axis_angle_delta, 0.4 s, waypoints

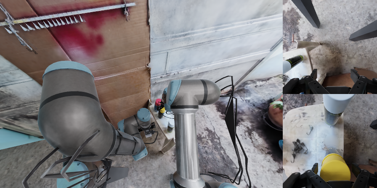R 600 -105 177, -6 6 -100, -53 84 8, 87. L 313 42 354, 0 0 -100, -34 94 0, 88. Camera 72 -10 1213, 56 12 -82, 11 -99 -7

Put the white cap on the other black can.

right position: 0.4 -0.4 4.9; gripper: 8.8
left position: 0.0 0.0 0.0
